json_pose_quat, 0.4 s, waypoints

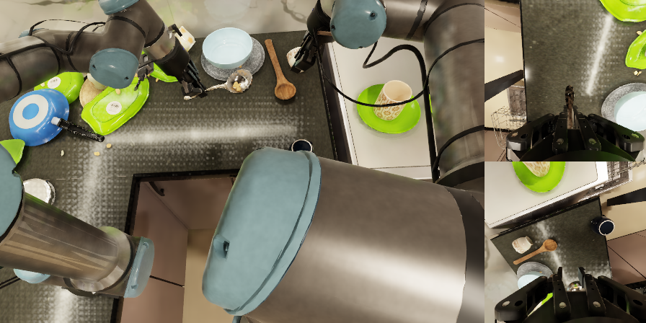R 581 -64 242, 3 35 -94, -100 -1 -4, 35. L 498 174 156, 15 -30 -94, 89 46 -1, 13. Camera 38 -145 794, 40 20 -89, 32 -95 -7
{"right": {"position": [0.581, -0.064, 0.242], "rotation": [0.139, -0.701, 0.690, 0.114], "gripper": 0.035}, "left": {"position": [0.498, 0.174, 0.156], "rotation": [0.144, 0.511, 0.843, -0.092], "gripper": 0.013}}

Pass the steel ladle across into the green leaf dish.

{"right": {"position": [0.520, 0.055, 0.222], "rotation": [0.182, -0.680, 0.686, 0.182]}, "left": {"position": [0.515, 0.123, 0.171], "rotation": [0.123, 0.696, 0.696, -0.124], "gripper": 0.000}}
